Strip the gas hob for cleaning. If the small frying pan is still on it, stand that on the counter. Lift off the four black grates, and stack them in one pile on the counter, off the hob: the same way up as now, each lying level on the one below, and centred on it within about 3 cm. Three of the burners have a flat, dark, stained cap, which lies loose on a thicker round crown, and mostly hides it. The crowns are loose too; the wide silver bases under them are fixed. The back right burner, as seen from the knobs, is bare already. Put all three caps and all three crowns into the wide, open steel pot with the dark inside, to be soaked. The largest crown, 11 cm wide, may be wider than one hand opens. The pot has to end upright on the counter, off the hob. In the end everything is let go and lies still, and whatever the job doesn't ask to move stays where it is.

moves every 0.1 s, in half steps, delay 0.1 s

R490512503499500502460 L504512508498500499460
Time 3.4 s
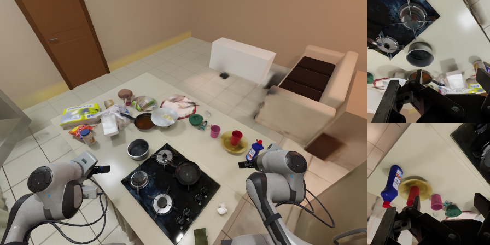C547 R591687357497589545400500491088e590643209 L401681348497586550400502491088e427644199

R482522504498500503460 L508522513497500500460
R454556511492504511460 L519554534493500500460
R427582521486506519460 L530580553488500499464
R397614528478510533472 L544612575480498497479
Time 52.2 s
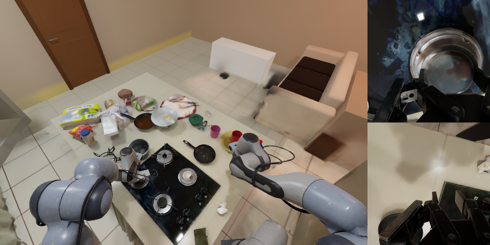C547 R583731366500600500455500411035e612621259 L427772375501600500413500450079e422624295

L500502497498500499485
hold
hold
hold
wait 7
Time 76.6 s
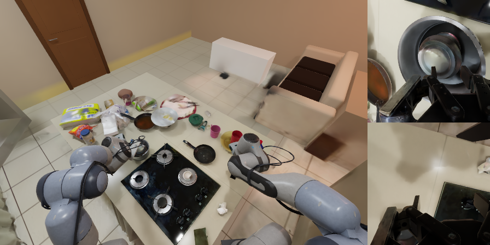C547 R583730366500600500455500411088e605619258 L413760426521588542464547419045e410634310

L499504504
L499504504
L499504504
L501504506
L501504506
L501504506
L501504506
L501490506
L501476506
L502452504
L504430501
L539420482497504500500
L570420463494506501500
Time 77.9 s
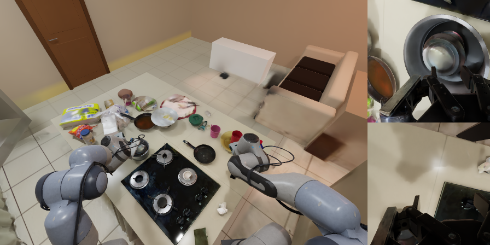C547 R583730366500600501455501411088e605619258 L413757427521588543464548420045e410633309

L614448438489516504540
L642480414484524508540
L654504401479532514540
L654516401477538518530
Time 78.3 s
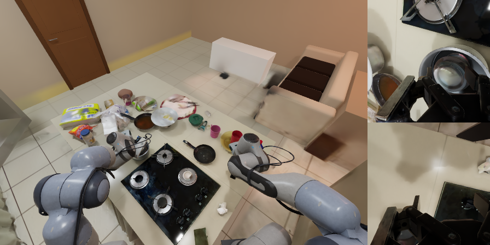C547 R583730366500600501455501411088e605619258 L428748424524588540458547422058e416628303

L650518403476542519517
L644516408476546522505
L640516410476548525500
L639516414478550526500
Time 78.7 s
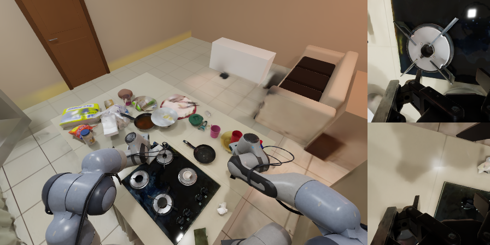C547 R583731366500600500455500411088e605619258 L457753409524594523434533432088e424627300

L640514420481550528500
L639514427483550530500
L642518434486548529500
L644524438487544530500
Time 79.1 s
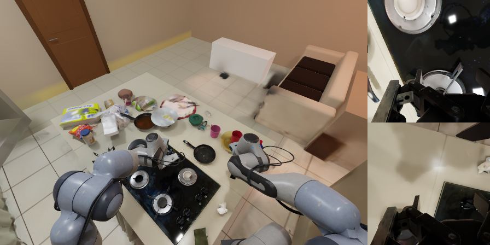C547 R583731366500600500455500411088e605619258 L481755395517598508414519452088e431627300

L637526447490538527500
L629528454494532525500
L604524468497524520500
L581520478498516519500
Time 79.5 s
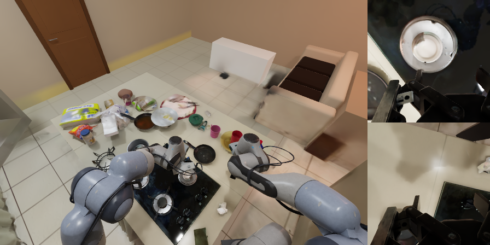C547 R583731366500600500455500411088e605619258 L504758383508600500404508472088e440630302

L550514490499508514500
L528510499500504513500
L510504507502500511500
L497502510502498511500
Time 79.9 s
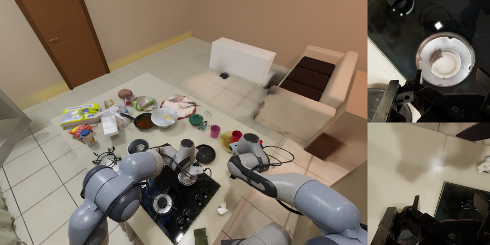C547 R583731366500600500455500411088e605619258 L514761379505600498402504479088e445633304

L492500511502496511500
L490500510503496510500
L491500508503496510500
L491500508503496510500
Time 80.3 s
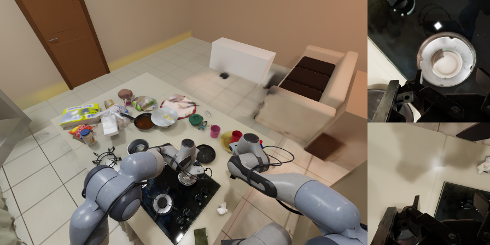C547 R583731366500600500455500411088e605619258 L515761380504600498402504479088e445634305

L492500507501498508500
L495502506
L498502506
L498502503
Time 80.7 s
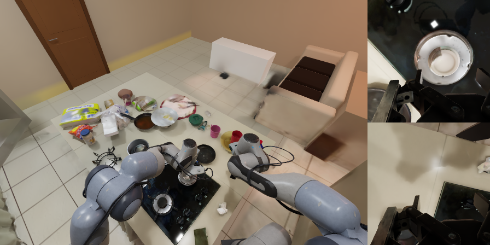C547 R583731366500600500455500411088e605619258 L514760380500600499402500478088e446634305

hold
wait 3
L500512500
L499524502
L499552502
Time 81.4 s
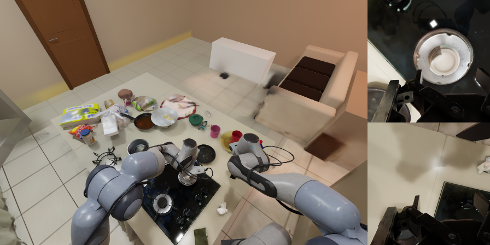C547 R583731366500600500455500411088e605619258 L514761381500600499402499478088e446635305

L499574504
L504574505
L506568505
L506548505
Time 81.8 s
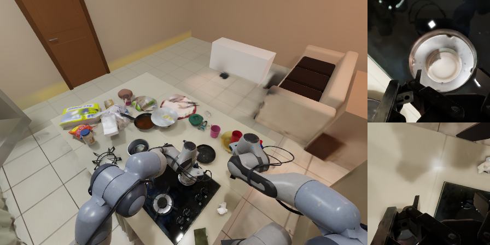C547 R583731366500600500455500411088e605619258 L512770381499600498402498478088e448638308

L508532506
L507520508
L507516508
L505510506
